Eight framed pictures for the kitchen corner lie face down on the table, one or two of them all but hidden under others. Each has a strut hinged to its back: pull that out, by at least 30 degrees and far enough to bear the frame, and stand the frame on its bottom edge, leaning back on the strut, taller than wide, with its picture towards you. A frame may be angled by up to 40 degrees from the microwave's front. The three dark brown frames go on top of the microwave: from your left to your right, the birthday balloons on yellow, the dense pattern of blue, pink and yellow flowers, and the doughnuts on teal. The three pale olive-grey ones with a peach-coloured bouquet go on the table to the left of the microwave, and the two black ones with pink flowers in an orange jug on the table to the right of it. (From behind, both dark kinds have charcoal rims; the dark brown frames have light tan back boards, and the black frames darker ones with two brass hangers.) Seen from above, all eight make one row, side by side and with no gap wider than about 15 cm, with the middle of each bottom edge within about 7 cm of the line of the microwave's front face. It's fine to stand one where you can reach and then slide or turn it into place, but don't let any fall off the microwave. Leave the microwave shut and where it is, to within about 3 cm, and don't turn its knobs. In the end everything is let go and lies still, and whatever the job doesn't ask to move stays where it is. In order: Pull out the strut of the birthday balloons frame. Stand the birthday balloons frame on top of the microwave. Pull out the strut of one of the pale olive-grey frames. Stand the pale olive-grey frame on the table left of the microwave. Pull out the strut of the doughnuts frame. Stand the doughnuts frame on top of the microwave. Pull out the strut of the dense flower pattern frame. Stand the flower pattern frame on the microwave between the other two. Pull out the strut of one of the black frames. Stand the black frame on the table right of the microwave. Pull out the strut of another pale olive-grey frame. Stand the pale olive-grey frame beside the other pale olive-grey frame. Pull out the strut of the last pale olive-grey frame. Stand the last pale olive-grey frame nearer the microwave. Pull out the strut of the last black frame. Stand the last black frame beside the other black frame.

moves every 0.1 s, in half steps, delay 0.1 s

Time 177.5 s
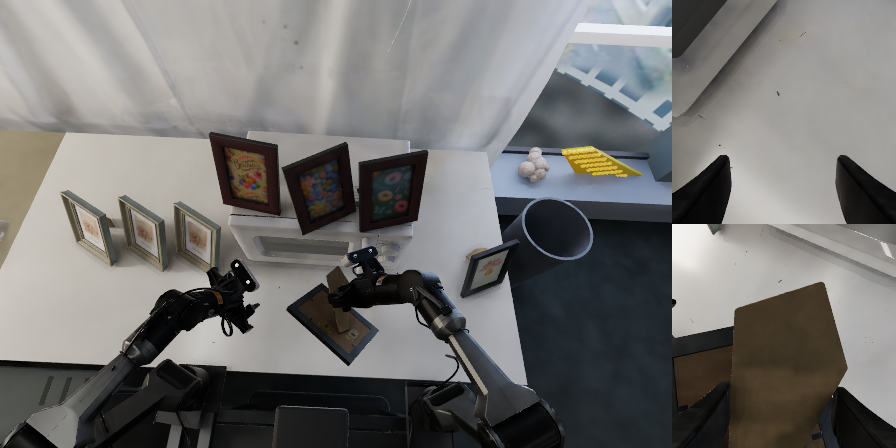C564 R506703299439578512576554537058 L452712302537586536563505423058

R494484492490510509490 L550446465458438430500
R498484494496506506490 L552444463454442431500
R498482494498502504490 L552440465452446431500
R498484496 L550436465448450431500
R498482496 L548434465444452429500
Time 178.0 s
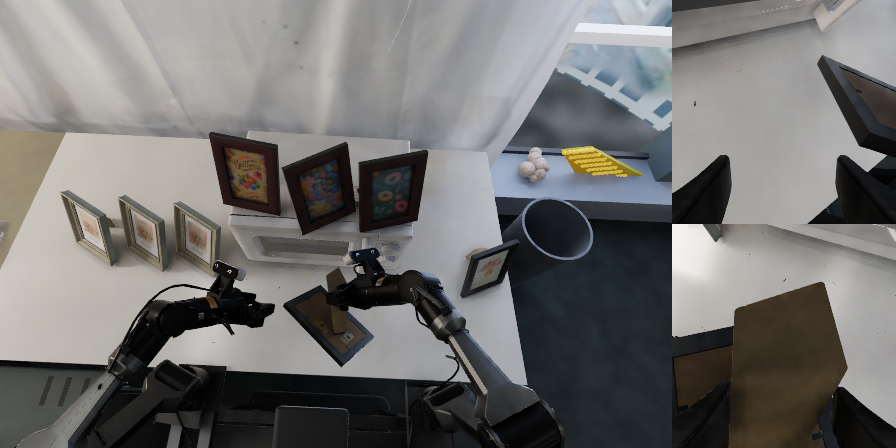C564 R505703299437577511576558529058 L462702295558575532579457456058

R498482498 L544434467444458433500
R498486498 L542436470446462435500
R498488502 L533446476455472449500
R498492502 L525454483462478458500
R500496502 L513472489476486473500
